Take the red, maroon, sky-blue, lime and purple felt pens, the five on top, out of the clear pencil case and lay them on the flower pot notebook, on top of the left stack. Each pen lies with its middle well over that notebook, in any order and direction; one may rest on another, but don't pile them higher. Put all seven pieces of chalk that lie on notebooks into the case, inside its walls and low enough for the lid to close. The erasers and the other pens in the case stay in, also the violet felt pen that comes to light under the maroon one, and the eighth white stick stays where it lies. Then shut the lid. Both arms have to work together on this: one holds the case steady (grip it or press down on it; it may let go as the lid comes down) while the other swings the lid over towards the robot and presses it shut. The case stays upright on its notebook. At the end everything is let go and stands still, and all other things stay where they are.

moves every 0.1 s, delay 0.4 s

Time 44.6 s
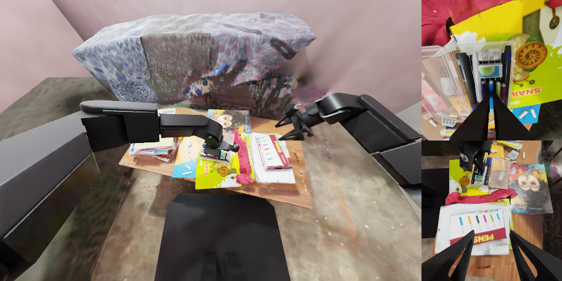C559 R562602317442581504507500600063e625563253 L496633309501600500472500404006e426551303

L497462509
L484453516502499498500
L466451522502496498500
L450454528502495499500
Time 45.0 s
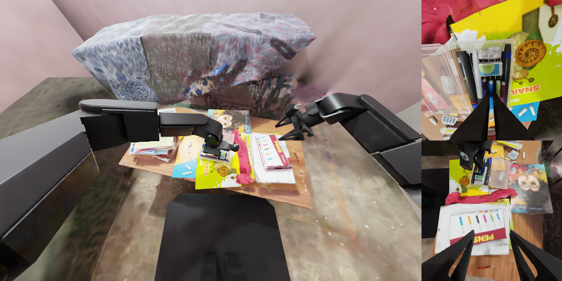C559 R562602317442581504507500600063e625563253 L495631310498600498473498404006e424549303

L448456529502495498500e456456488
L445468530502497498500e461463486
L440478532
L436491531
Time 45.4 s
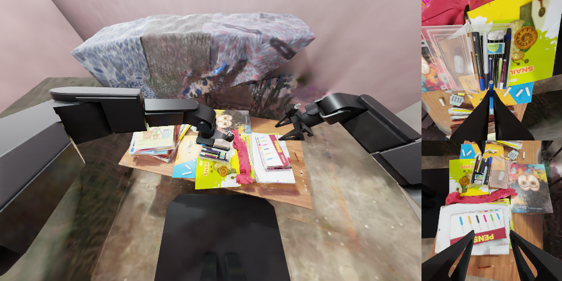C559 R562602317442581504507500600063e625563253 L484617317498600498476498403006e415539303

L432495537502495501500
L434492539503495501500
L437493537502496501500
L450496533502496500500
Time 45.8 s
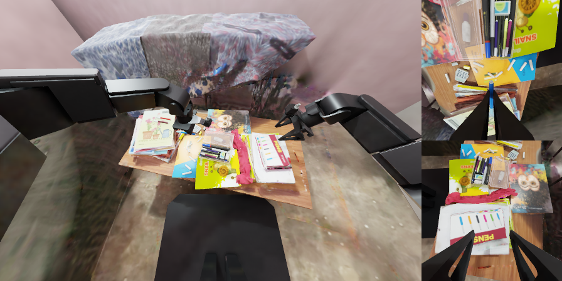C559 R562602317442581504507500600063e625563253 L463610326501600497474498403006e402529298

L459499529503495499500e493505493
L476508518502496499500e497511496
L490519508501496498500
L497520500
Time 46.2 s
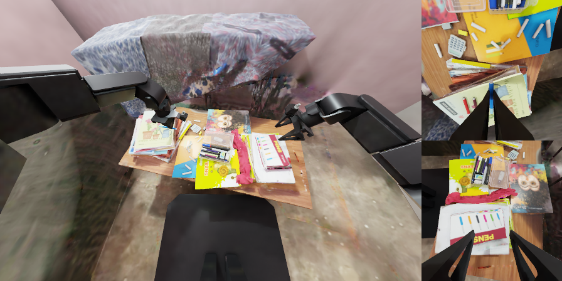C559 R562602317442581504507500600063e625563253 L443612335500600497474497403006e396527294

L501513499
L503502504
L504499504
L504498504500500499515
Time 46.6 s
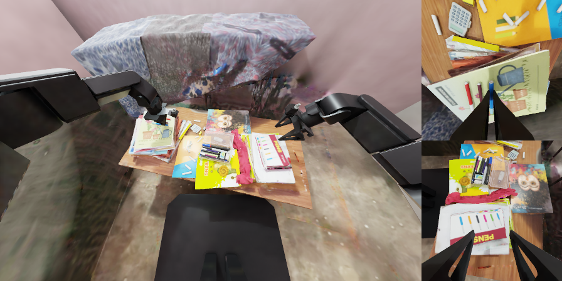C559 R562602317442581504507500600063e625563253 L432617342499600500478499403006e395529293

L505496506500500499515
L505490506501500499510
L505483506
L514481499
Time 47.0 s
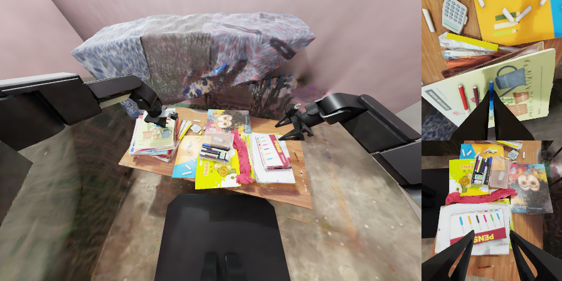C559 R562602317442581504507500600063e625563253 L432619342500600499479499402011e396531293

L522481495
L539485482502502498500
L551489471501503498500
L557494460500505498492
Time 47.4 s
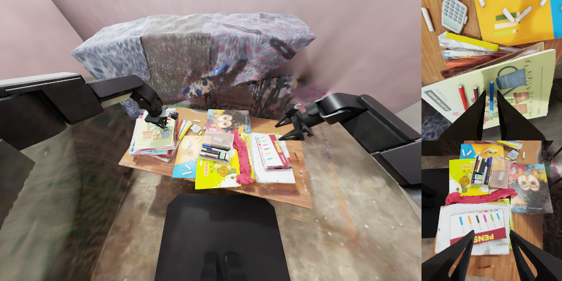C559 R562602317442581504507500600063e625563253 L432618341498600498481498402020e396531293

L559496456499505498492
L562502451498506498495
L565505451498508498500e518523508
L568506452498509497500e525525511
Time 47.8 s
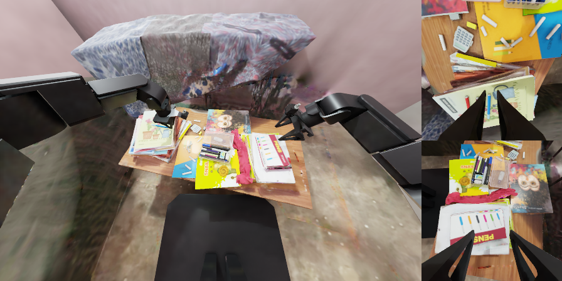C559 R562602317442581504507500600063e625563253 L446614337499600501483501401019e397531293

L565507454498508496500
L550506464499507497500
L540510470499506497500
L522514480499504499500
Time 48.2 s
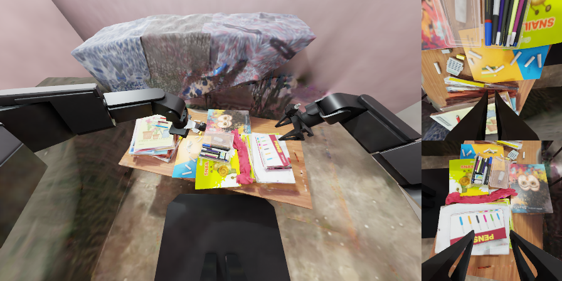C559 R562602317442581504507500600063e625563253 L465616321497600501481501402012e401537295

L511515488499503499500e512502506
L504512495e507497505
L500509498
L502504505
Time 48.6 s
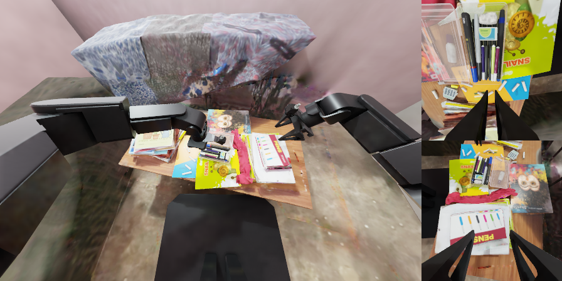C559 R562602317442581504507500600063e625563253 L483621310500600501476500403012e410545298

L502504504
L501502503
hold
hold
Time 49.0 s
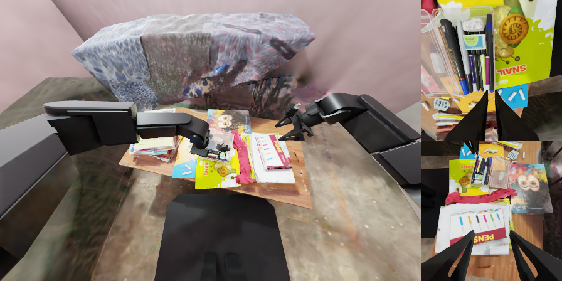C559 R562602317442581504507500600063e625563253 L484626307501600499474499403012e413547299

L502499499
L502499499
L502499499
hold
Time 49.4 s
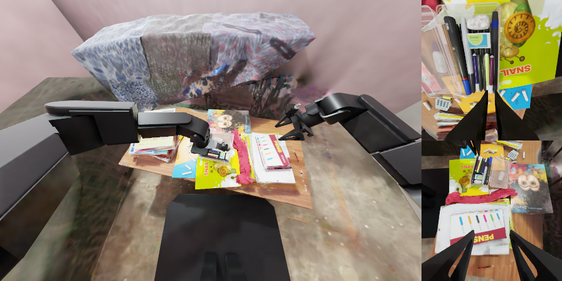C559 R562602317442581504507500600063e625563253 L484627308500600500474500403012e413548299

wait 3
L501503500
L501507499
L500509499
L499510499
L499508500
L499505501
L499504501
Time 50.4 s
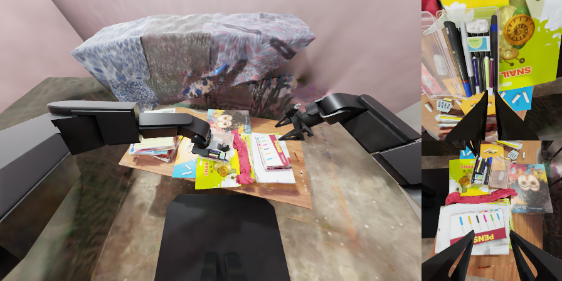C559 R562602317442581504507500600063e625563253 L485628307501600501473501404012e414548299

L498504501
L498503500
L498503500
L499503500
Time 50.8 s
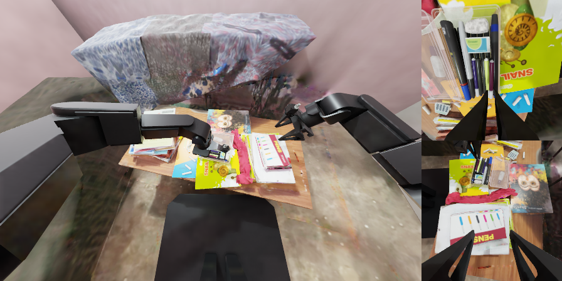C559 R562602317442581504507500600063e625563253 L485629308501600500474501404012e415549299

L498503500
L499502499
hold
hold
hold
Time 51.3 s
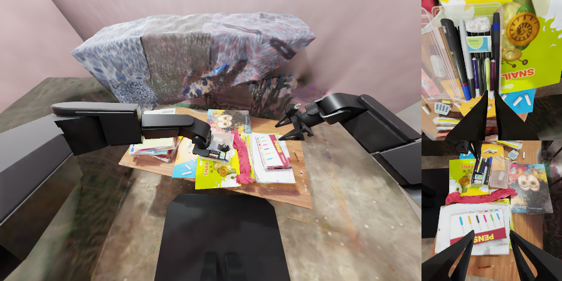C559 R562602317442581504507500600063e625563253 L485630308501600500474501403012e415549299

L499503500500502500500
L499505499
L499506499
L501505500
L501503501
L501501501
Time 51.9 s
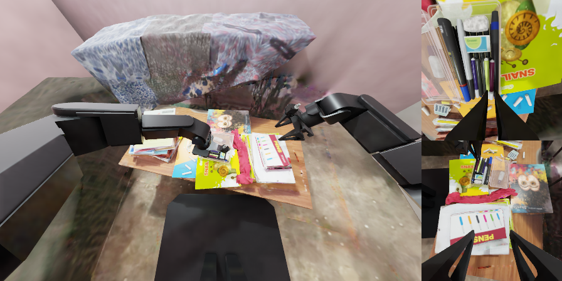C559 R562602317442581504507500600063e625563253 L485631308501600500473501404012e415549299

hold
hold
L501501500500501500495
L500501500500501500495
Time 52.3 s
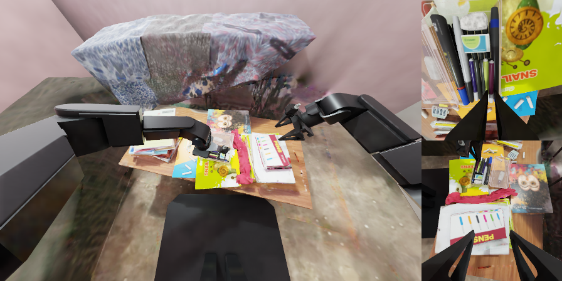C559 R562602317442581504507500600063e625563253 L485632308501600500473500404012e415550299

hold
hold
hold
hold
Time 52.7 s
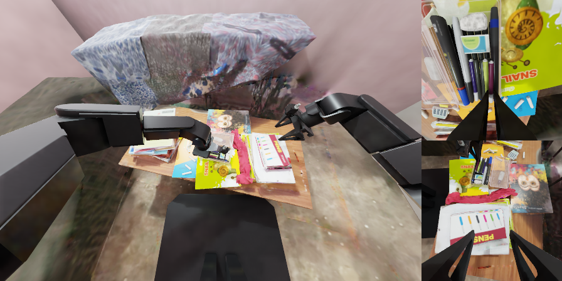C559 R562602317442581504507500600063e625563253 L485632308501600500472500404008e415550299

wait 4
L500498502
L500496504
L501493506
L501491508
L502487508
L503483508
L501473508
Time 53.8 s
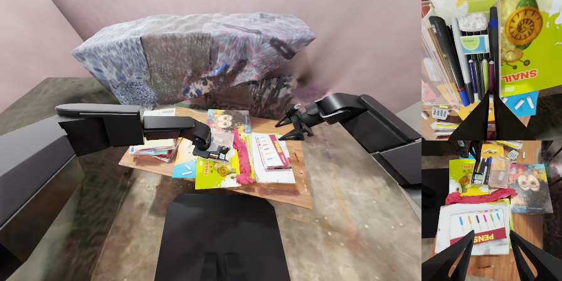C559 R562602317442581504507500600063e625563253 L485633308501600500471500404007e416550299

L498464507
L483456513501498498500
L467453520502496498500
L450455528503493499500
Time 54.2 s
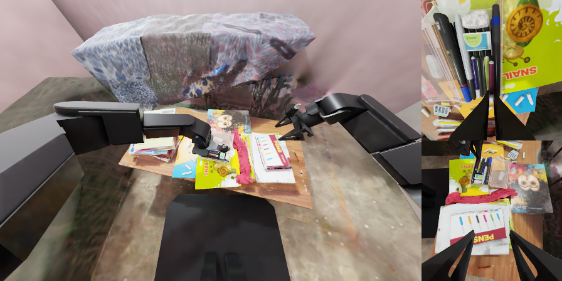C559 R562602317442581504507500600063e625563253 L484630309498600499472498404007e414547300

L448458528502494498500
L444470529502496498500
L441480532502497498500
L435489536502495500500
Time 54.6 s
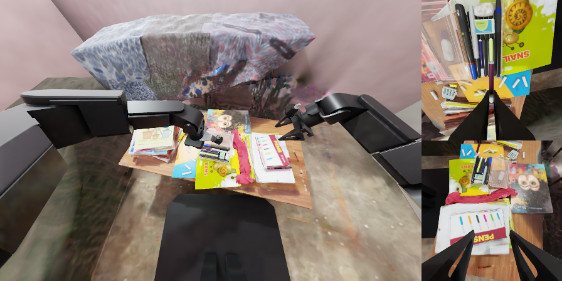C559 R565605321442581505508500600063e628566256 L476619319498600498474498403007e409541303

L432492540503494501500
L435492538504495500500
L439492535503495500500
L450496530503495500500
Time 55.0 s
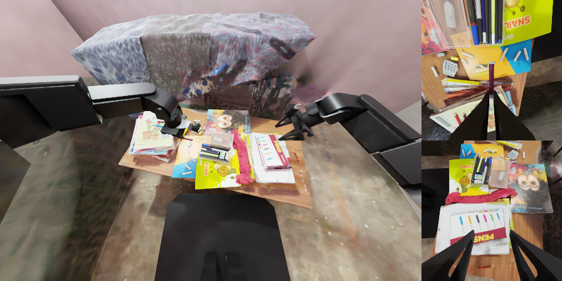C559 R565605321442581505508500600063e628566256 L456613326500600496473496404007e397532297

L460502527503495499500
L478510515502496498500
L489518507501496499500
L498519500
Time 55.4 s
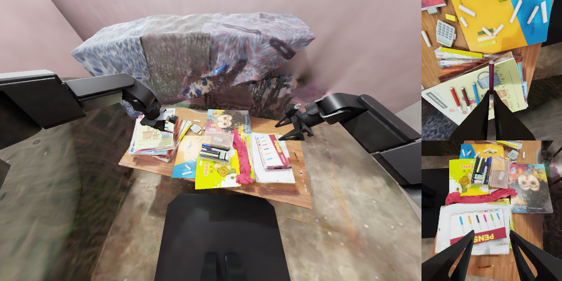C559 R565605321442581505508500600063e628566256 L436615337499600498473498404007e392530293

L499512501
L504503505
L505500504
L505498505501500499514
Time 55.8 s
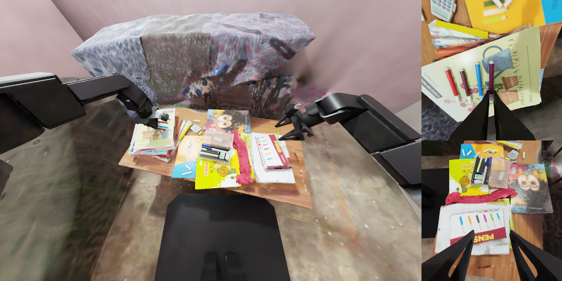C559 R565605321442581505508500600063e628566256 L426620341499600499476499403007e392531292

L505497506501500499514
L506491506501500499509
L505484506
L515482502
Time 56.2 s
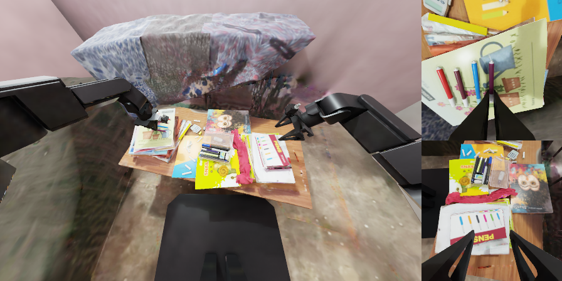C559 R565605321442581505508500600063e628566256 L425621342499600499477499403009e392533292

L525482500502500498500
L542486491502501498500
L557490482502502497500
L567493474501505498493
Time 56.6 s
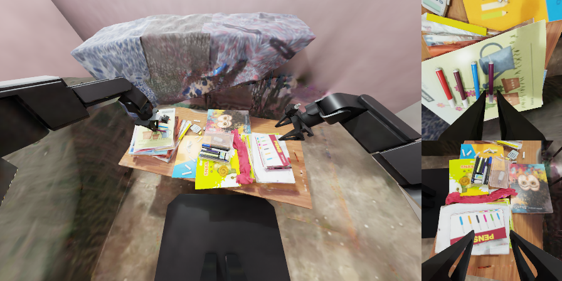C559 R565605321442581505508500600063e628566256 L426620341498600497479497402020e393533292

L573495469500506497493
L575498467500506497500
L574502464499505497500
L572506463498506497500e527526515
